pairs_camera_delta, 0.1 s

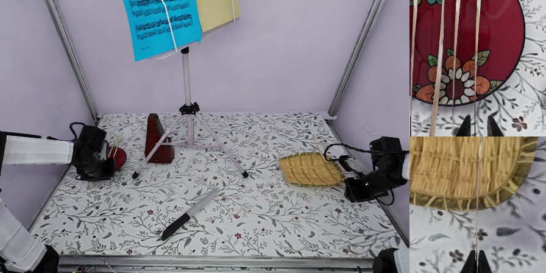R 454 186 722, -4 49 87, 99 -10 11, 1. L -344 138 810, -3 40 92, 99 -10 7, 17. Camera 663, -2 -76 -65

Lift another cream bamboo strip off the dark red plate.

R: position x=+2 y=+5 z=+4 rotation rx=-1.0 ry=+1.0 rz=-1.1 grip=-1 | L: position x=-3 y=+10 z=+1 rotation rx=-0.8 ry=-0.7 rz=+0.4 grip=-1
